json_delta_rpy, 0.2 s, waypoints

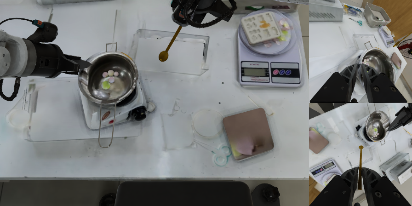R 495 -12 248, 13 22 -97, 47 85 25, 10. L 456 219 122, 33 -57 -75, -45 -80 41, 9. Camera -4 0 943, 41 6 -91, 2 -100 -6

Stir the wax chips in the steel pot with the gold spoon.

{"right": {"position": {"x": -12.7, "y": -95.7, "z": -48.5}, "rotation": {"roll": 8.1, "pitch": 8.3, "yaw": -10.9}, "grip": 0.00}, "left": {"position": {"x": 0.0, "y": -0.2, "z": 0.2}, "rotation": {"roll": 0.4, "pitch": 0.3, "yaw": -0.1}, "grip": 0.00}}
